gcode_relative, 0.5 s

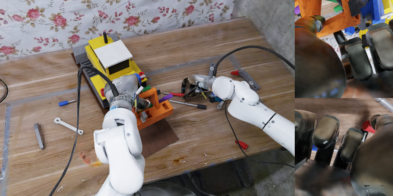R 606 -228 17, 20 65 -73, -87 46 17, 11, tips 54 -144 238, 54 -165 238, 48 -134 149, 70 -130 139, 78 -143 115. L 488 -23 261, 24 -45 -86, 94 31 11, 18, tips -23 143 236, -24 169 236, -7 147 143, 14 148 139, 24 161 123. Camera 64 92 893, 54 -16 -83, -29 -96 0

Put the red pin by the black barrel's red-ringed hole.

T1 G91 G1 X0.1 Y-0.3 Z25.2 A0.0 B-0.2 C0.0 S0.0
T2 G91 G1 X0.0 Y0.0 Z0.0 A0.0 B0.0 C0.0 S0.0
